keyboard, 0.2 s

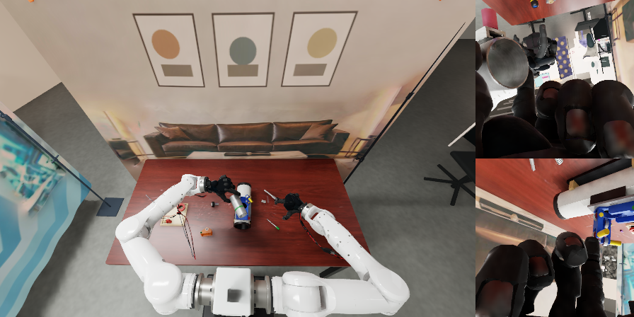R 233 1036 473, -40 91 -12, 30 0 -95, 72, tips -76 -109 163, -51 -198 171, -30 -151 102, -14 -149 95, -2 -130 70. L -34 919 496, 57 73 -36, 82 -48 32, 42, tips -33 126 204, -16 173 194, -1 133 118, 2 131 100, 14 126 83. Camera 1282, -1 77 63, 100 2 0

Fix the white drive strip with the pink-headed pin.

R> z2 L> a3 f6 w1 k3 q3 l7 x14
